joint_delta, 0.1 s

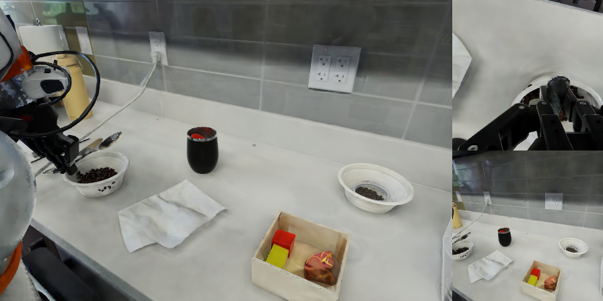R joints 12 -24 53 -168 23 158 27, 229 292 110, 22 3 -97, -27 96 -4, 19. Camera 21 -275 427, 71 51 -48, 58 -81 0

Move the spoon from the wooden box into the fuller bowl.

R498523503518506507496481
